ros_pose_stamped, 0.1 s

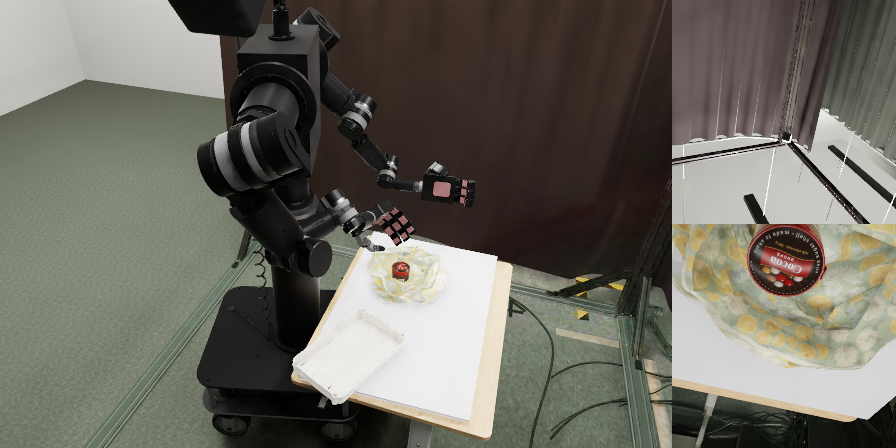R 376 93 141, -14 26 -95, 89 47 -1, 80, tips -29 90 162, -6 172 196, -11 197 172, -8 217 144. L 610 337 278, 44 -13 89, -58 71 39, 80, tips -26 -97 160, -6 -180 187, -13 -203 162, -12 -221 133. Base. Camera 290 -1392 1244, -6 82 -56, 100 7 0
right_pose: {position: {x: 0.3759, y: 0.0931, z: 0.1408}, orientation: {x: -0.512, y: -0.846, z: -0.075, w: 0.130}}
right_gripper: {position: 0.0800}
right_thumb: {thumb_x: -0.0292, thumb_y: 0.0898, thumb_z: 0.1623}
right_index: {index_x: -0.0062, index_y: 0.1720, index_z: 0.1958}
right_middle: {middle_x: -0.0112, middle_y: 0.1969, middle_z: 0.1723}
right_ring: {ring_x: -0.0084, ring_y: 0.2166, ring_z: 0.1437}
left_pose: {position: {x: 0.6102, y: 0.3372, z: 0.2784}, orientation: {x: 0.142, y: 0.188, z: 0.351, w: 0.906}}
left_gripper: {position: 0.0804}
left_thumb: {thumb_x: -0.0255, thumb_y: -0.0965, thumb_z: 0.1597}
left_index: {index_x: -0.0059, index_y: -0.1796, index_z: 0.1865}
left_middle: {middle_x: -0.0130, middle_y: -0.2027, middle_z: 0.1620}
left_ring: {ring_x: -0.0118, ring_y: -0.2211, ring_z: 0.1325}
base: {forward: 0.0000, left: 0.0000, turn_left: 0.000}

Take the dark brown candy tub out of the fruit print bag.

right_pose: {position: {x: 0.3812, y: 0.0878, z: 0.1260}, orientation: {x: -0.503, y: -0.850, z: -0.078, w: 0.134}}
right_gripper: {position: 0.0793}
right_thumb: {thumb_x: -0.0288, thumb_y: 0.0901, thumb_z: 0.1620}
right_ring: {ring_x: -0.0087, ring_y: 0.2164, ring_z: 0.1435}
left_pose: {position: {x: 0.6102, y: 0.3371, z: 0.2785}, orientation: {x: 0.143, y: 0.188, z: 0.351, w: 0.906}}
left_gripper: {position: 0.0799}
left_thumb: {thumb_x: -0.0251, thumb_y: -0.0969, thumb_z: 0.1592}
left_index: {index_x: -0.0051, index_y: -0.1803, index_z: 0.1870}
left_ring: {ring_x: -0.0112, ring_y: -0.2216, ring_z: 0.1328}
